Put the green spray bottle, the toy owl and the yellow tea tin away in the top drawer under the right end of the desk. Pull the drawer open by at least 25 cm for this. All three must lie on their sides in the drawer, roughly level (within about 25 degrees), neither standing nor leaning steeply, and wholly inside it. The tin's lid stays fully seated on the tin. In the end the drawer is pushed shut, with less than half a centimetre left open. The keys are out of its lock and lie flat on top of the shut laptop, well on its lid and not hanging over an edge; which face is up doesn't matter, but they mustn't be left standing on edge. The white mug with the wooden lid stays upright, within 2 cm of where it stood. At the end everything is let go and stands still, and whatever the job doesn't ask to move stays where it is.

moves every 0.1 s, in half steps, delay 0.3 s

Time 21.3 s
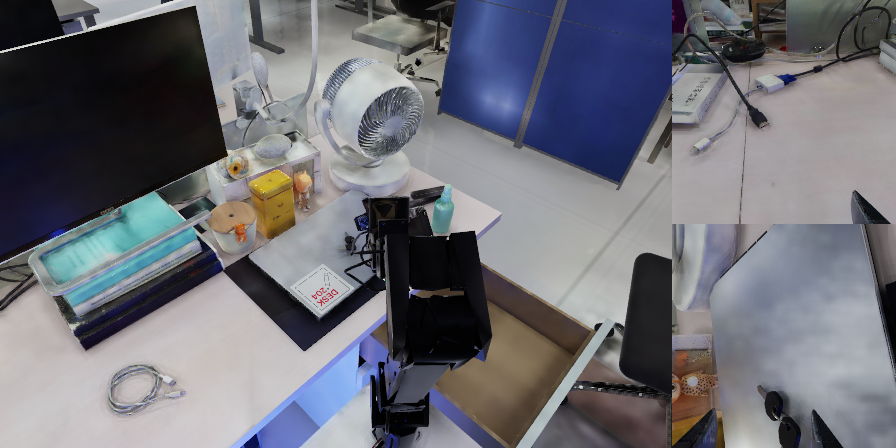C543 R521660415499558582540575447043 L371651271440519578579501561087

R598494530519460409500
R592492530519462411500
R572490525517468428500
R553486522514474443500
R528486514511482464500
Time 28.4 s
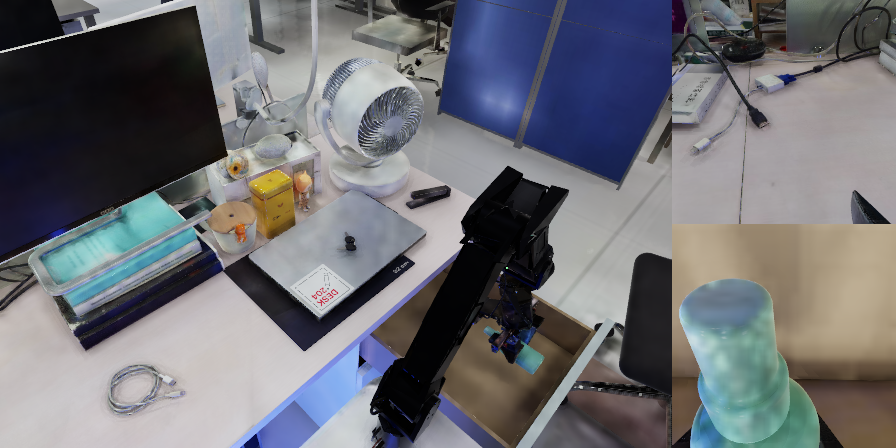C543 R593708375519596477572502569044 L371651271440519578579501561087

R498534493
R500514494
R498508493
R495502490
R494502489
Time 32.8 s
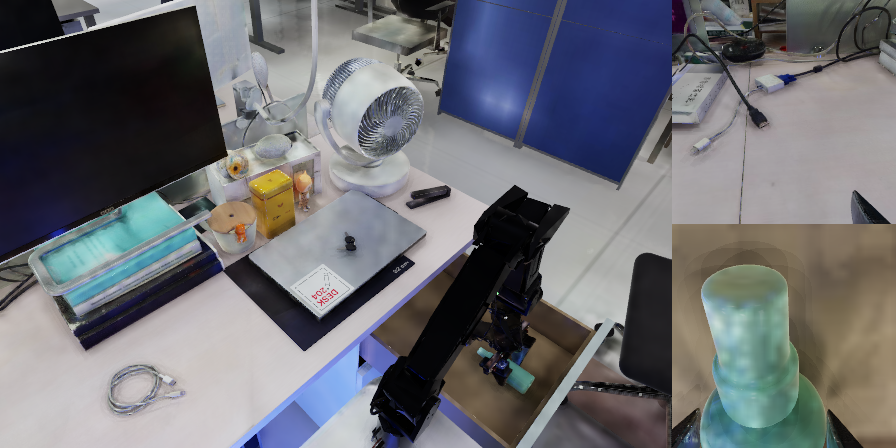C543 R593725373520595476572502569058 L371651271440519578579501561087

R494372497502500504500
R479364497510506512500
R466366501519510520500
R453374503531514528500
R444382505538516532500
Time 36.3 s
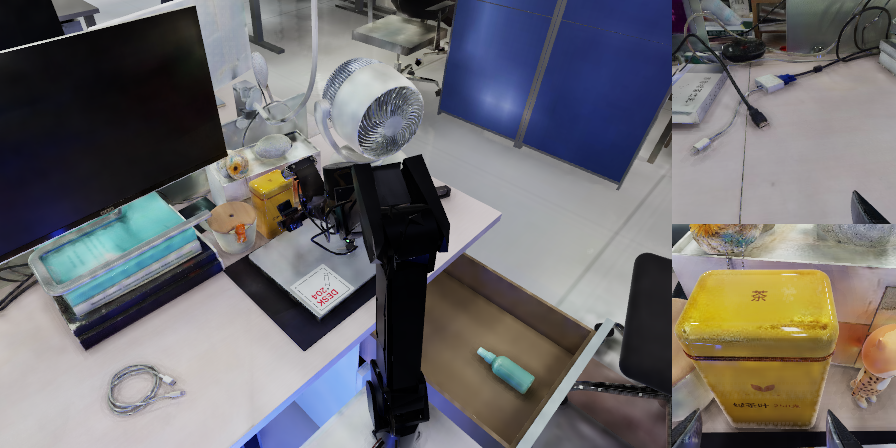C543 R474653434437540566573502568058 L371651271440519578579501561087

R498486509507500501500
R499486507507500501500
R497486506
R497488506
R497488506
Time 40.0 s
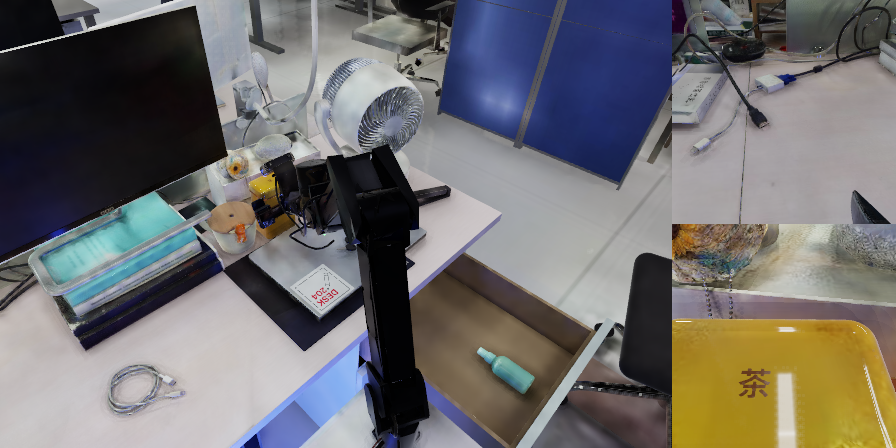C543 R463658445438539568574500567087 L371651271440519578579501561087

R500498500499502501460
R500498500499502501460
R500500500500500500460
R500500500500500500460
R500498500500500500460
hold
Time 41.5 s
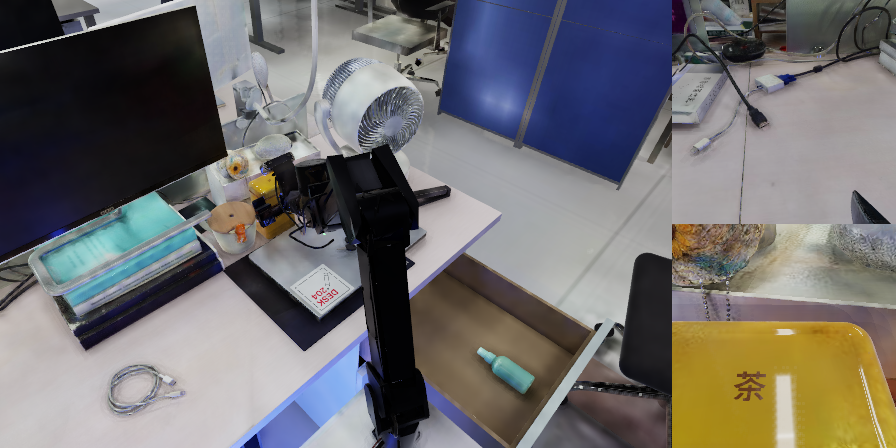C543 R463658446438539569575501567082 L371651271440519578579501561087

R560410455494506495490
R586440430485510489490
R601468411477512484490
R605482409474512481490
R605484406474512481490
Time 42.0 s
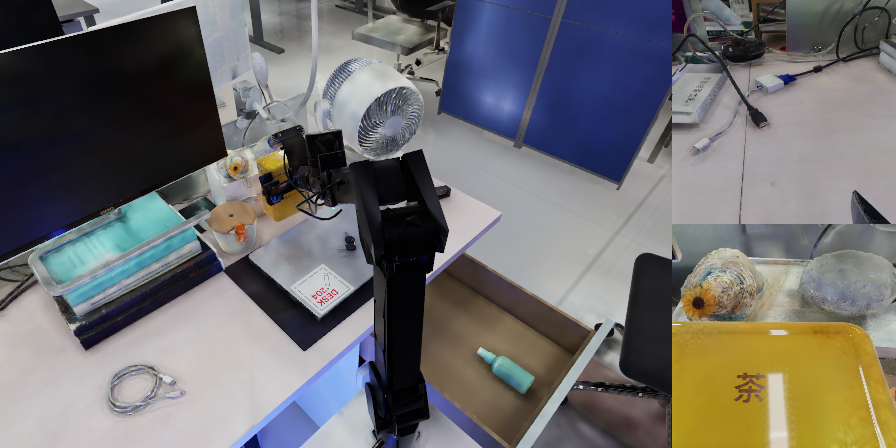C543 R470641441442542570577502564082 L371651271440519578579501561087

R603486405474510481490
R605496406472508483490
R606500408472504483490
R607506410471498481490
R605512412471494481490
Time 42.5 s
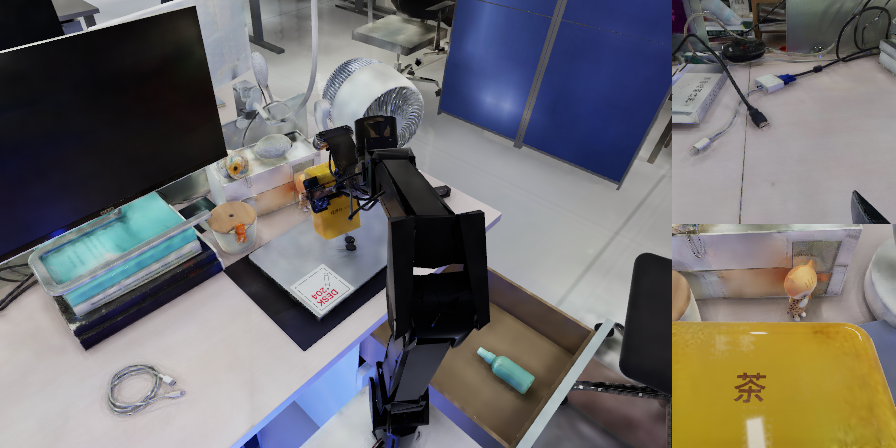C543 R496634420459563566585502552082 L371651271440519578579501561087

R602522415471488481490
R601530416471486481490
R601536419470482483490
R601538419468482482490
R604540419467482480490
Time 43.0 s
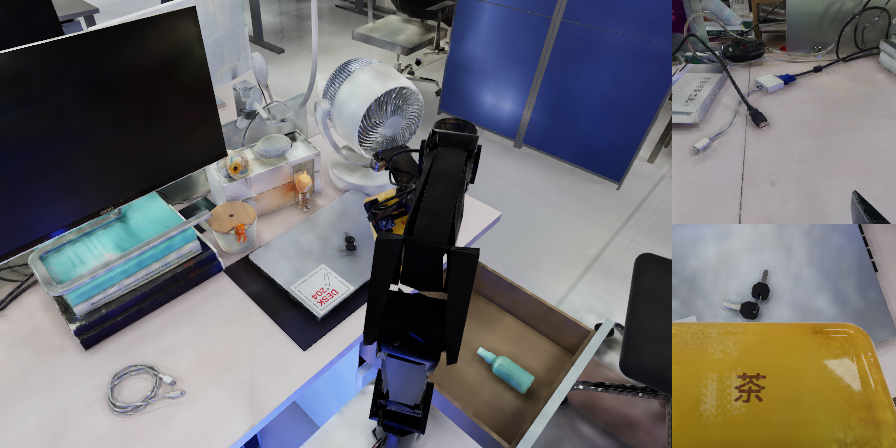C543 R528636398474584548587499548082 L371651271440519578579501561087

R604542419467482480490
R599558425464482480490
R592572429461484478490
R574598440459484473490
R560616449459486471490
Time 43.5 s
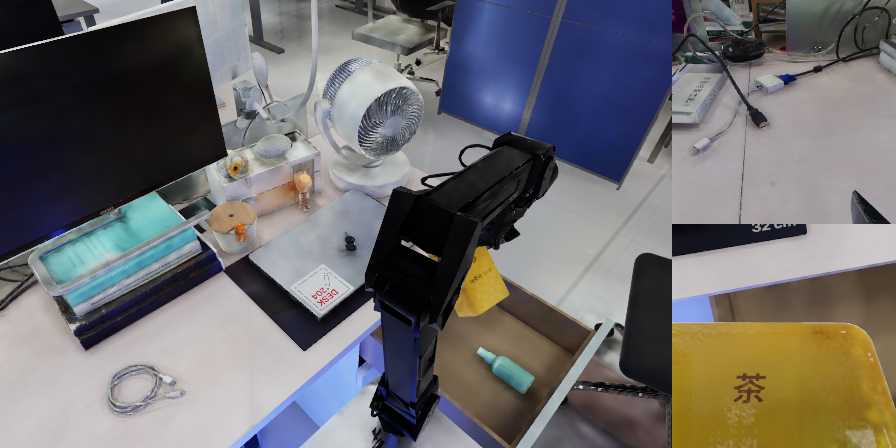C543 R552645382484596525583499556083 L371651271440519578579501561087

R540628466460488469490
R527632479463490466490
R516632485468492470490
R518630486470494470490
R514620488479498478490
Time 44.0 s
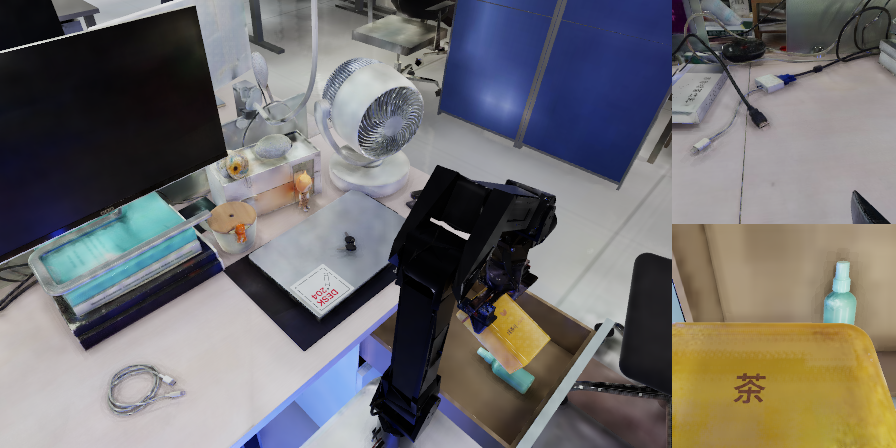C543 R569672369506599490575502566083 L371651271440519578579501561087

R511614491487500485490
R507608493494500492490
R505606491497500494490
R504586493
R502566491
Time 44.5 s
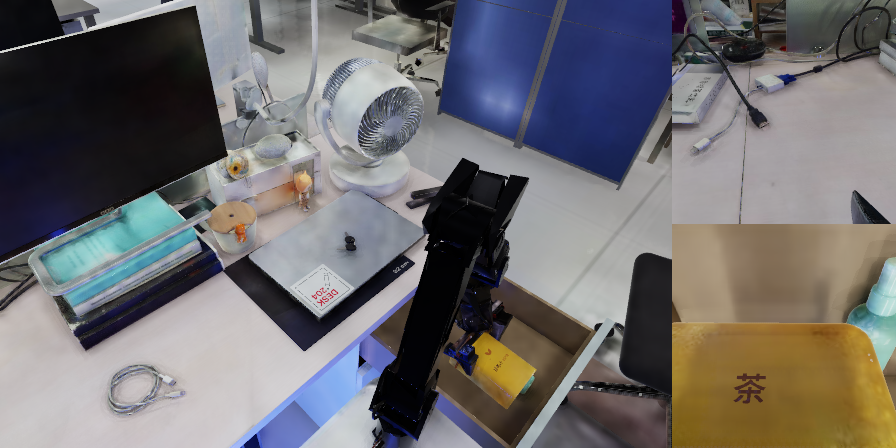C543 R571700367521594474572502569083 L371651271440519578579501561087

R501542490
R500528489494500497490
R501514487493500499490
R498506485493500499490
R496502483493500499490
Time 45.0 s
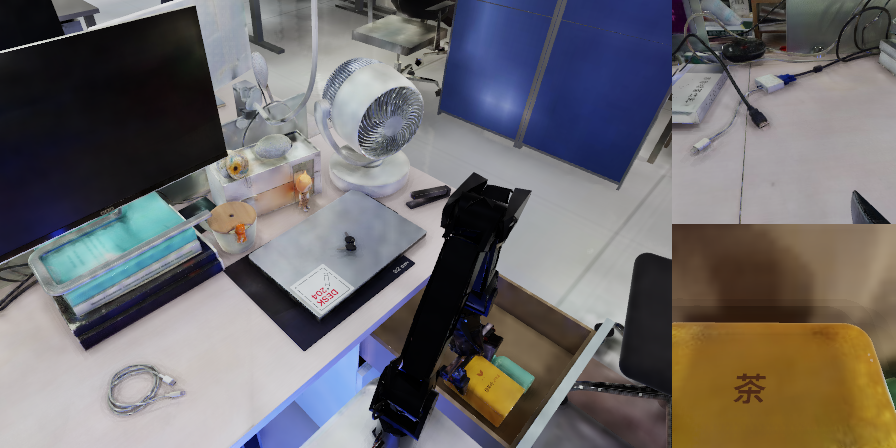C543 R571720368523594476572500569083 L371651271440519578579501561087

R496500480493500499490
R495500482492500500490
R495500482492500500490
R495500482493502502490
R493500480493502502490
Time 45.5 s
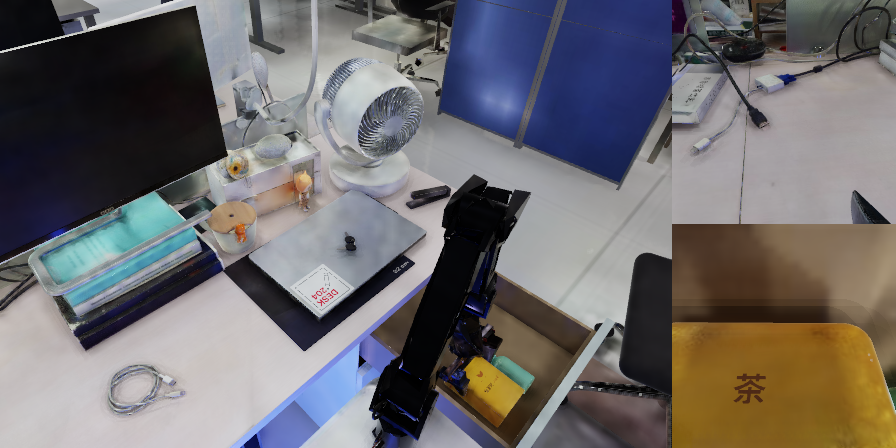C543 R572722368524594476572499569083 L371651271440519578579501561087

R493500480492500500490
R493500480493500502490
R493500480493500502490
R493500480493500502490
R494500483493500502490
R494500483493500502490
R494500483493500502490
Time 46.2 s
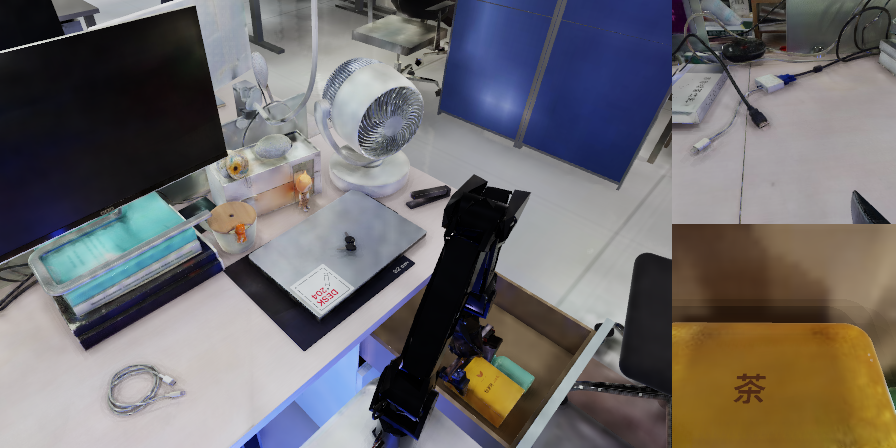C543 R572722368524594476572499569083 L371651271440519578579501561087

R494500483493500502490
R494500483493500502490
R495500485494500500490
R498500487
R501498493
R501498496
R501498496
R501498496
R500498497
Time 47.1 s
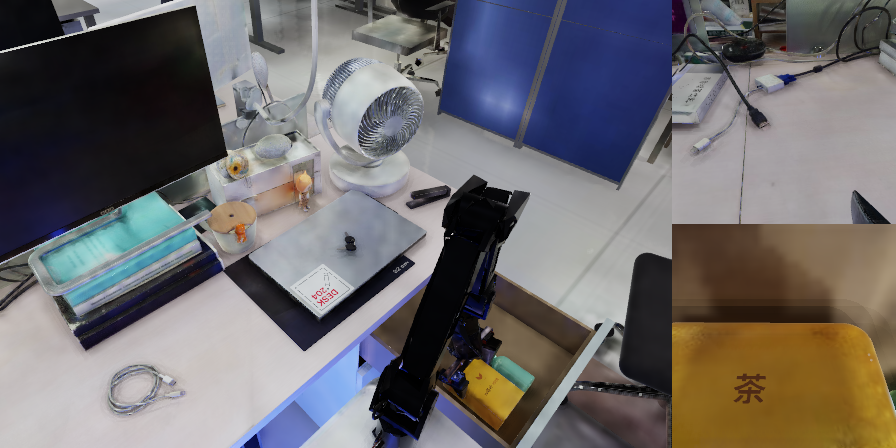C543 R571722367524594474572501569083 L371651271440519578579501561087

hold
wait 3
R501500499500500500514
R501500499500500500506
R500500500500500500505
R496502502
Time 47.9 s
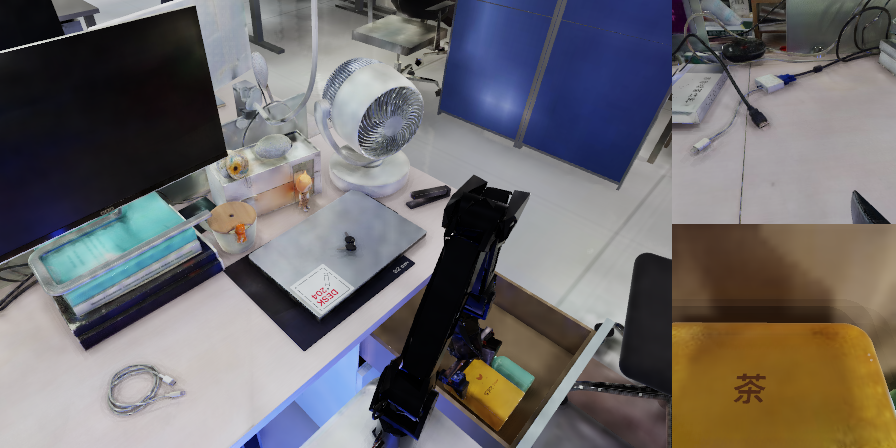C543 R571722366524593474572501569083 L371651271440519578579501561087

R494502503
R496502502
R497494503
R497488503
R496456504
R494428503
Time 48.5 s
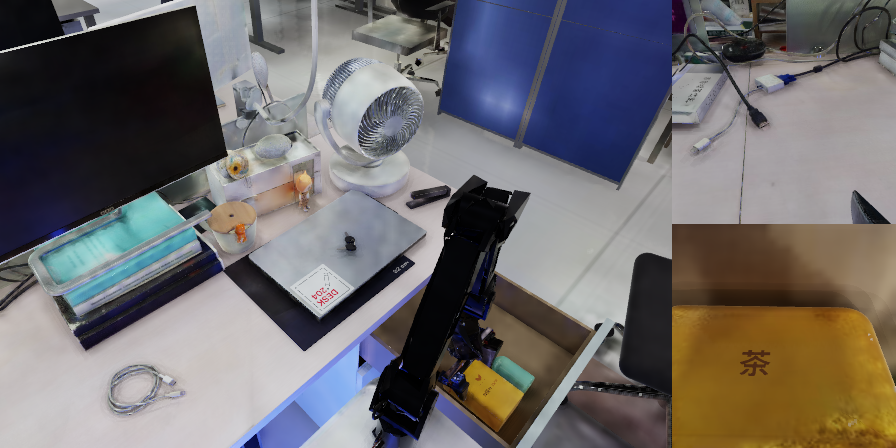C543 R572722366525593473572501569087 L371651271440519578579501561087

R494394503
R492376500502502507500
R480368507515506516500
R469370513525510526500
R460386520534514534500
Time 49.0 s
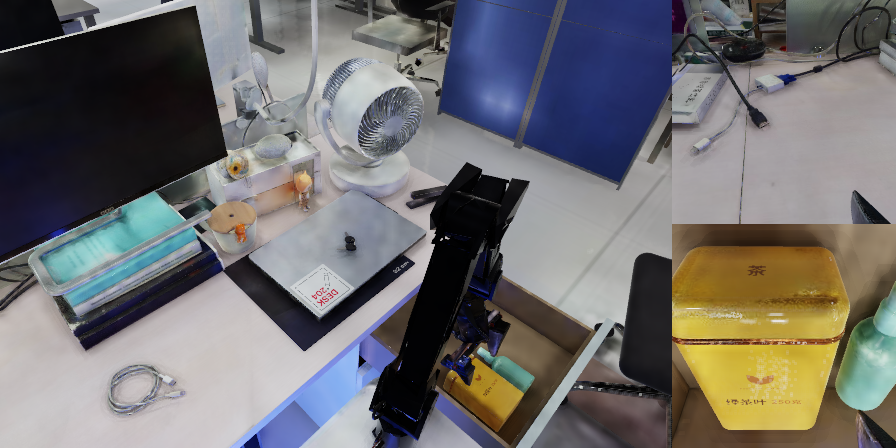C543 R572705367526593474572499569087 L371651271440519578579501561087

R457400526541516538500
R453410533544516541500
R451410539546514539500
R441416549548512539500
R433418558550512537500
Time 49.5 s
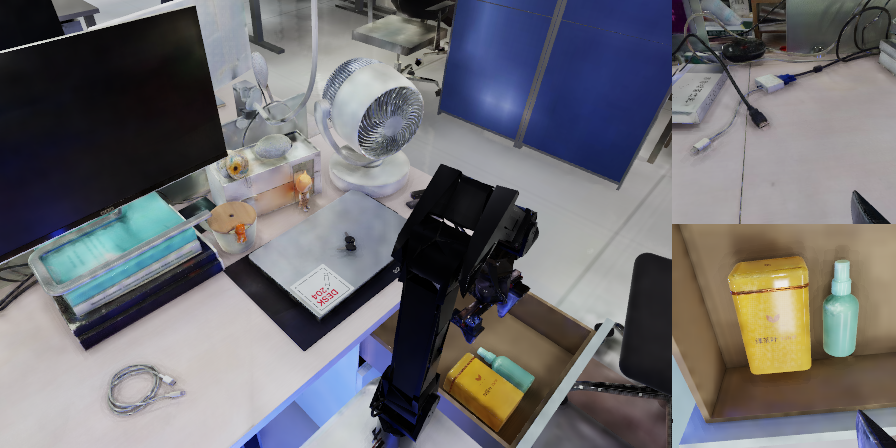C543 R568675370507600495580498560087 L371651271440519578579501561087

R418428574551512539500
R407436586553510537500
R393454600550506535500
R387466605547504532500
R387474608547502529500
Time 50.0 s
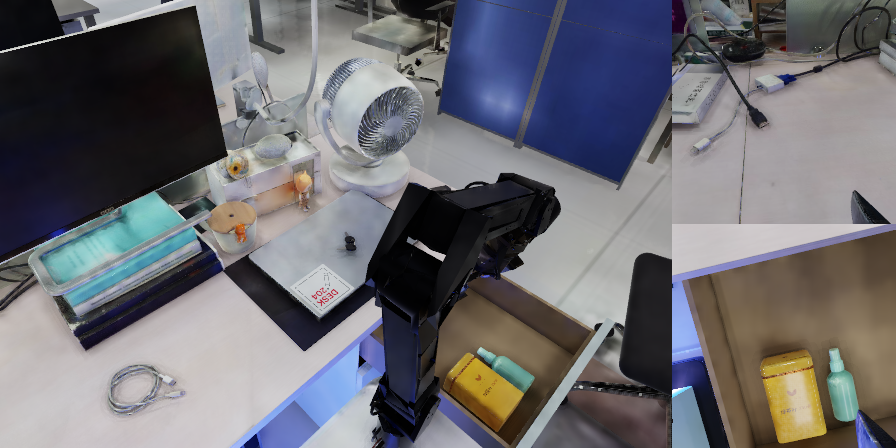C543 R556659380485595526586499551087 L371651271440519578579501561087

R390476611545502528500
R390474611544502526500
R389472612544502526500
R390470611544500526500
R392472609544500526500
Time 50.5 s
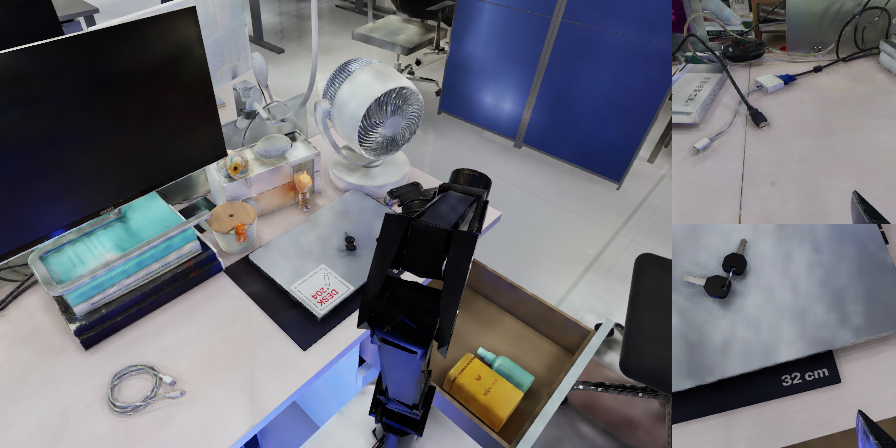C543 R528654403467576557587501549087 L371651271440519578579501561087

R401476605541500524500
R408480600536500520500
R425494591528500514500
R436500585522500512500
R452504576514500508500
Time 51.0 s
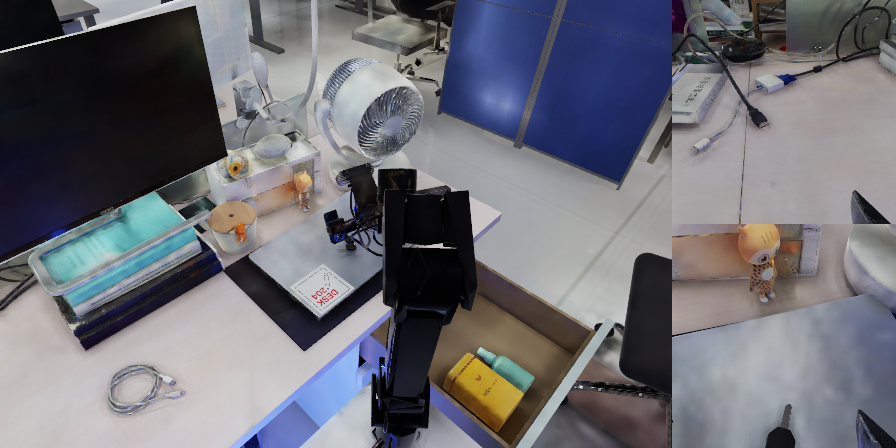C543 R503654426457552574587501549087 L371651271440519578579501561087

R458508567512498505500
R467504554510498504500
R471502541510496504500
R481492526509496505500
R485486516507496504500
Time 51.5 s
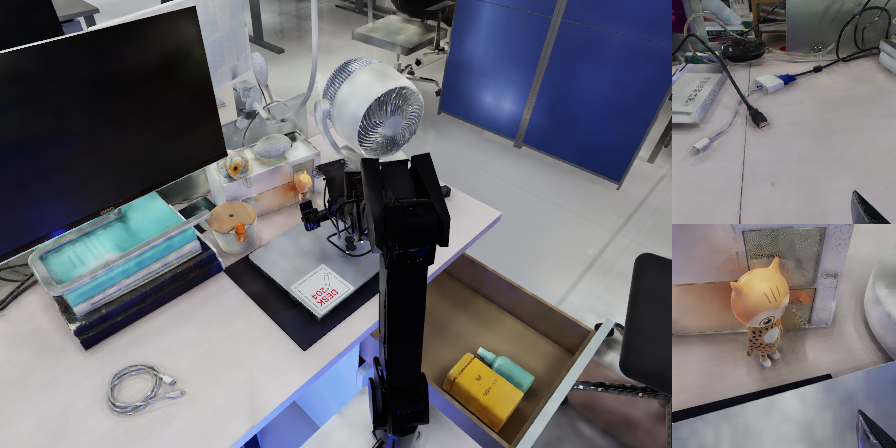C543 R492661443457545578588501548087 L371651271440519578579501561087

R488482510507496504500
R489484509507496504500
R489486506506496503500
R489484506507496504500
R490484505507494504500
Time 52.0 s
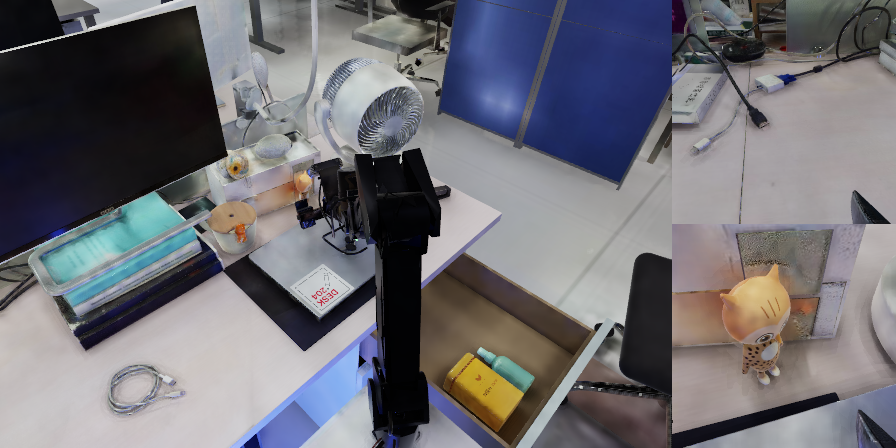C543 R489662447457544579588501548087 L371651271440519578579501561087

R490484505507494504500
R492484506507496504500
R490484505507496504500
R490484505506496503500
R490486505506494503500
R490486505506494503500
R490484505506496503500
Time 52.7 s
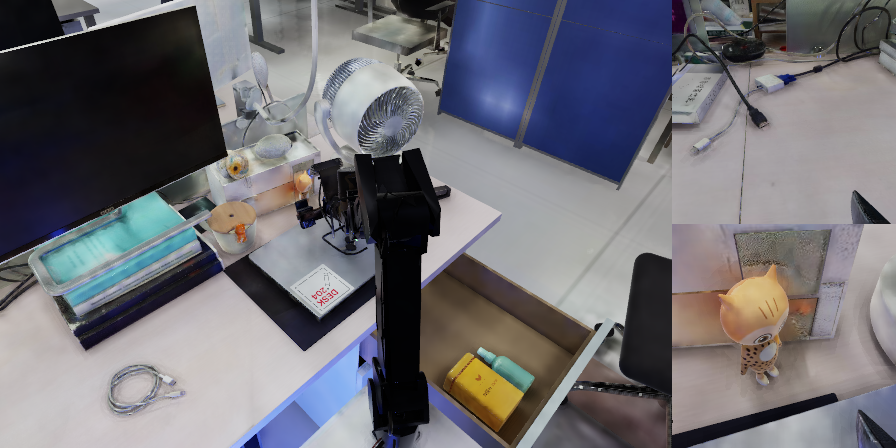C543 R489662447457544579588501547087 L371651271440519578579501561087

R490484505506496503500
R490486505506496503500
R490484505507494504500
R490484505507494504500
R490484505506496503500
R490484505506496503500
R490486505506494503500
R490484505507494504500
R490484505507496504500
R490484505506496503500
R490486505506496503500
R490486505506494503500
R490486505506494503500
R485492511506494503471
R479498516506496503471
R467510533507496504483
R458516549507496504500
R458514554507496504500
R463506553507496504500
R471500544507496504500
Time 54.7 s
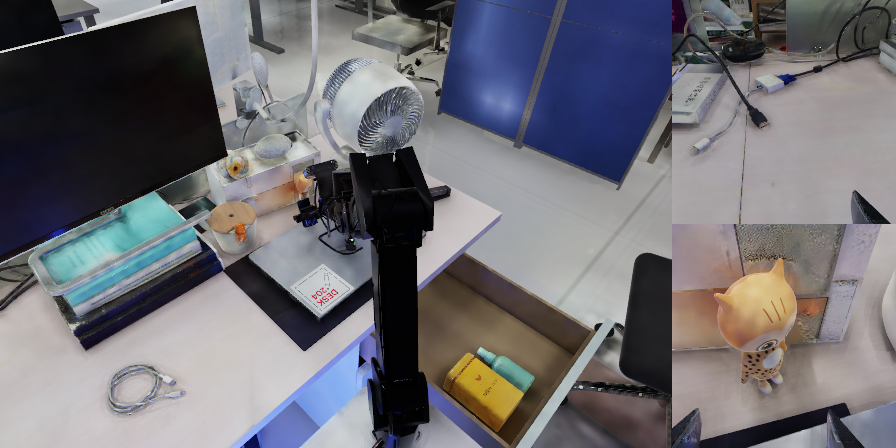C543 R486666451457545578588500548059 L371651271440519578579501561087

R473498535507496504500
R480494522506496505500
R485492513504496504500
R488486508504496504500
R489486506504496504500
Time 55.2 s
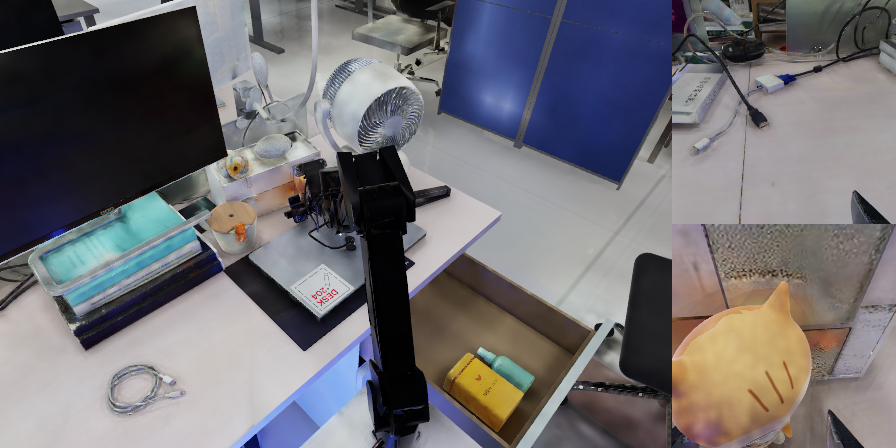C543 R481671460457544579588500548058 L371651271440519578579501561087

R489488503504496504500
R489488503507496504500
R489488503507496504500
R489486503506496503500
R489486503504496504500
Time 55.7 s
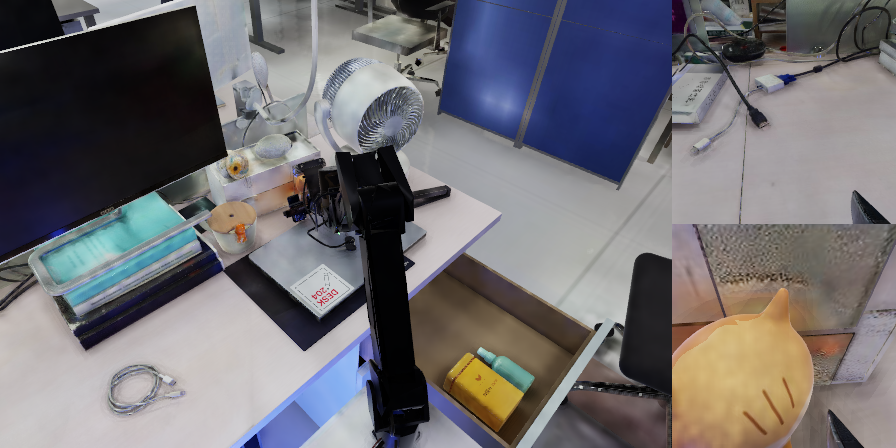C543 R480672461457544579588500548058 L371651271440519578579501561087

R489488503504496504500
R490486505504494504500
R489486503504494504500
R490486505506496503500
R490486505506496503500
R489486503507496504500
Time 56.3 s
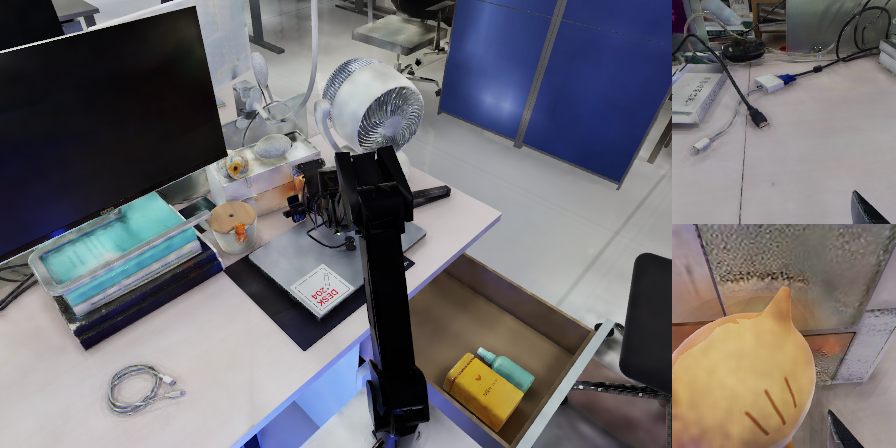C543 R480672461457544579588500547058 L371651271440519578579501561087

R489486503506494505500
R489486503507494504500
R490488505506496503500
R490488505506496503500
R489486503504494504500
R489486503504494504500
R489486503506496503500
R492486503507496504500
R489486503507494504500
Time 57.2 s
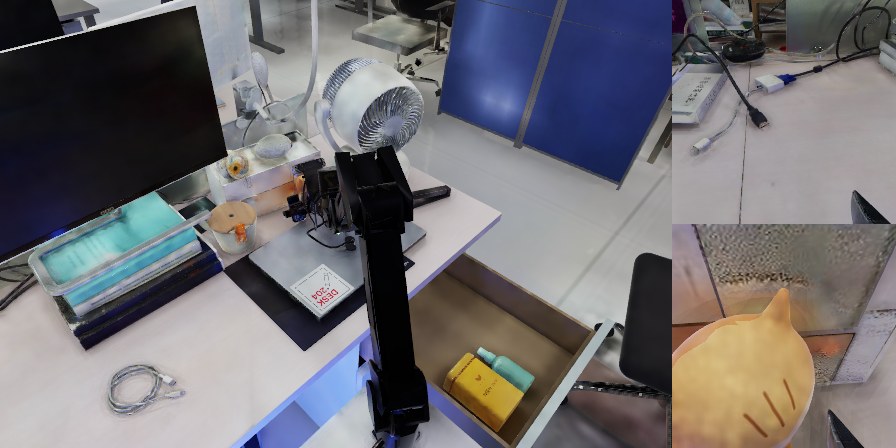C543 R480672461457544579588500547058 L371651271440519578579501561087

R490486505507494504500
R492486503504496504500
R492486503504496504500
R490486505506496503500
R490484505507496504500
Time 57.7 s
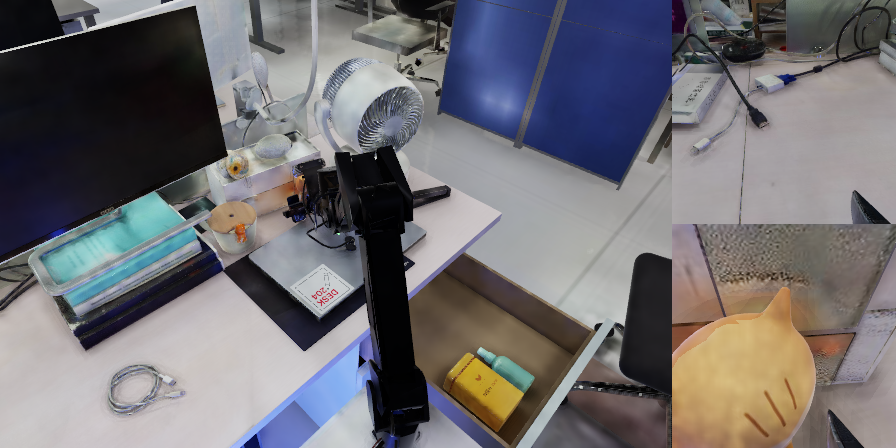C543 R480672461457544579588500547058 L371651271440519578579501561087

R489484503507494504460
R489484503507494504460
R489484503504494504460
R490486505504496504475
R490486505506496503477
R490484505507496504477
R489484503507494504477
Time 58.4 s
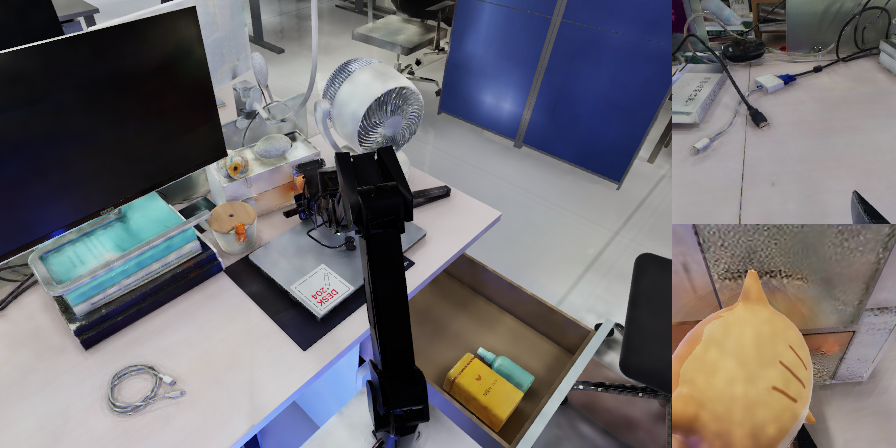C543 R480672461458544579588500547025 L371651271440519578579501561087

R489484503507494504490
R489484503507494504490
R490484505507496504490
R490484505507496504490
R489484503507494504490
R489484503507494504490
R490484505507496504490
R490484505507496504490
R489484503507494504490
R489484503507494504490
R490484505507494504490
R490484505507496504490
R490484505507496504490
R490484505507496504490
R489484503507494504490
R489484503507494504490
R489484503507494504490
R490484505507496504490
R490484505507496504490
R490484505507496504490
R489484503507494504490
R489484503507494504490
R492486503504496504490
R492488503504496504490
R492488503504496504490
R493482502506496503490
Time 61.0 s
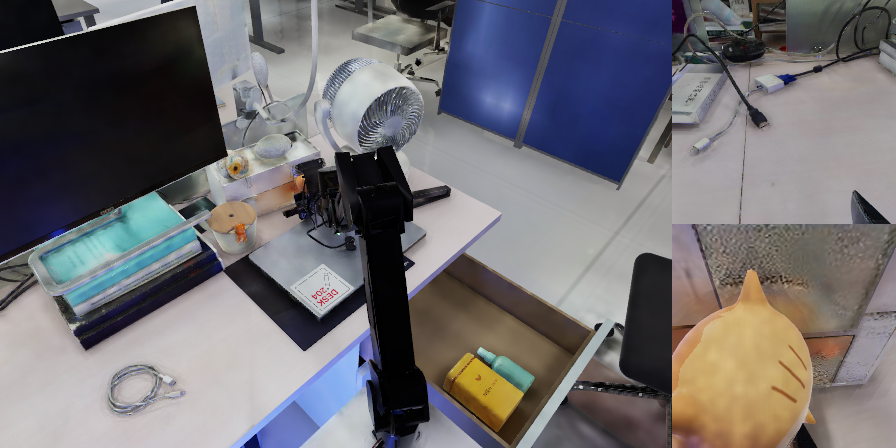C543 R480672462457544579588500547025 L371651271440519578579501561087

R493478502506496503490
R494452497506496503490
R497428494506496503490
R511400485503496503490
R526392475500496500490
R563414455491496495490
R598444438484496491490
R614472426478498488490
R613478421475496488490
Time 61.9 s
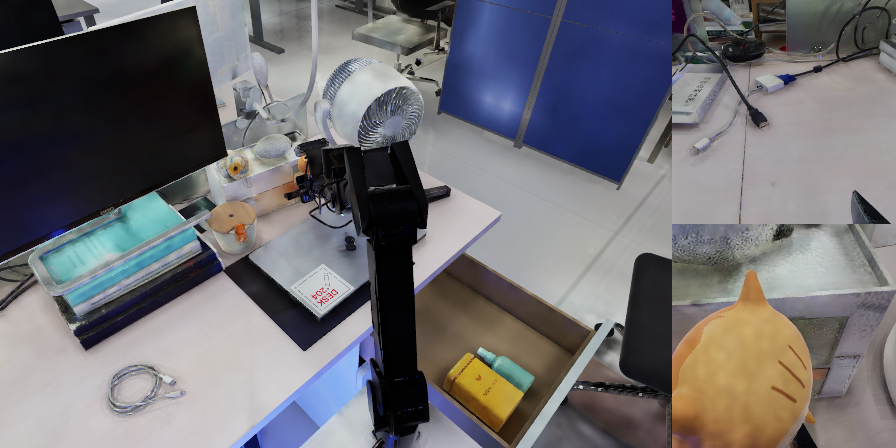C543 R484655457457545578588501548024 L371651271440519578579501561087

R607476422477494490490
R607476422477492490490
R610478424477490487490
R610480424475488486490
R610488424475486486490
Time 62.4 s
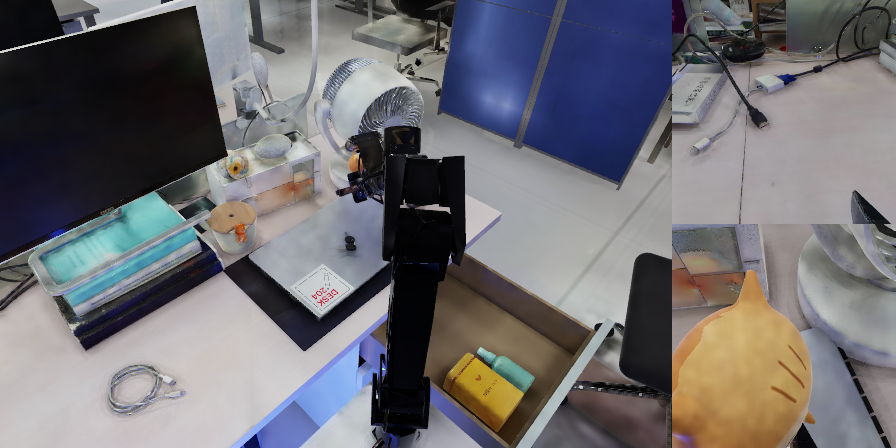C543 R514648441465563569590502545024 L371651271440519578579501561087

R609494426474486484490
R610504427471484484490
R613508430468484484490
R616512430468484482490
R617512428468484482490
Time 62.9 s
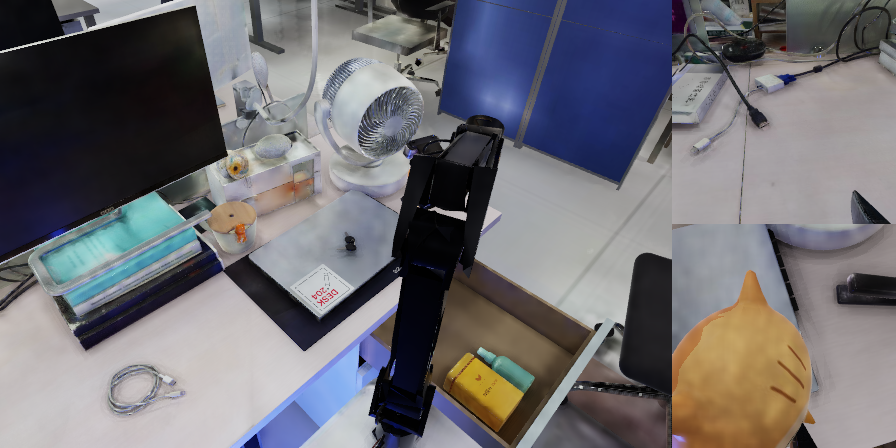C543 R545645423472581552588500547024 L371651271440519578579501561087

R614514428468484482490
R614518431465484482490
R610538433462484479490
R605556436462484476490
R584586447459484473490
